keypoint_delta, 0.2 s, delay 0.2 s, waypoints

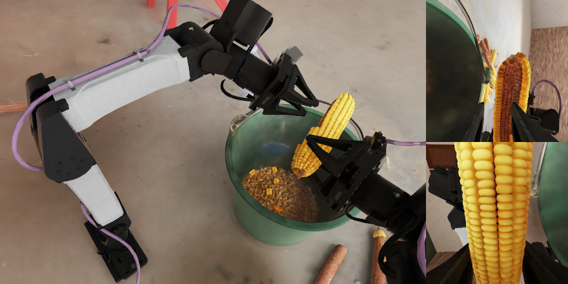R 161 358 263, -66 4 75, 5 100 -1, 46. L 174 355 365, 87 39 -30, 34 -92 -21, 28. Camera 725, 0 79 62, 100 -1 0

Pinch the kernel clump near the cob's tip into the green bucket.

R499499500504548499500456501 L447534452506426507533424491
